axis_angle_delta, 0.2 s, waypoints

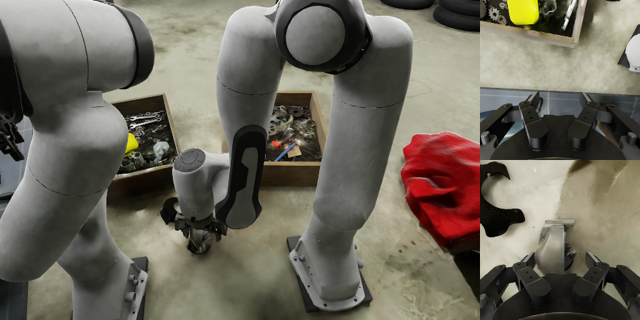R 98 43 32, 2 1 -100, -25 -97 -1, 85. L 292 503 273, 0 0 -100, -94 -34 -1, 70. Camera -356 -4 794, 70 -10 -71, -14 -99 0

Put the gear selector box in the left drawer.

right position: 0.1 0.9 -2.0; rotation: -0.51 0.79 -0.34 1.4
left rotation: 0.90 -0.23 0.36 0.1; gripper: 7.0
